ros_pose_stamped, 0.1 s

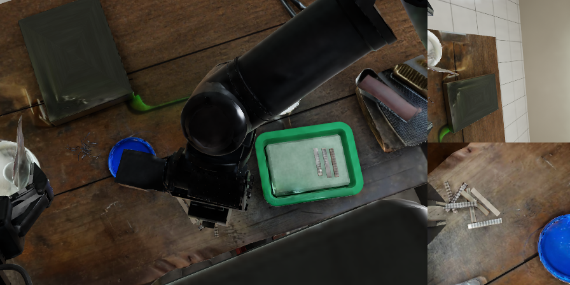R 239 -25 46, -6 -8 -100, 82 -57 0, 16. L 354 237 224, 81 -9 -58, -13 -99 -3, 107. Camera 147 20 853, 23 -9 -97, -35 -94 0
right_pose: {position: {x: 0.2389, y: -0.0254, z: 0.0458}, orientation: {x: 0.885, y: 0.464, z: -0.043, w: 0.021}}
right_gripper: {position: 0.0157}
left_pose: {position: {x: 0.3541, y: 0.2372, z: 0.2242}, orientation: {x: 0.887, y: -0.064, z: 0.457, w: 0.016}}
left_gripper: {position: 0.1066}

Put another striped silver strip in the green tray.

right_pose: {position: {x: 0.2380, y: -0.0141, z: 0.0322}, orientation: {x: 0.862, y: 0.504, z: -0.044, w: 0.026}}
